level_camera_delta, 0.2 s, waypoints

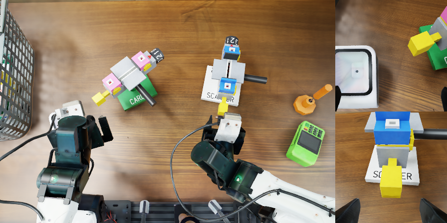R 149 791 222, 12 44 89, 99 0 -13, 62. L -243 751 204, -19 70 68, 96 0 27, 102. Camera 906, -1 95 30, 100 1 0

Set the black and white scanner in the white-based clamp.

R503495501503503499501 L483516496498508500501
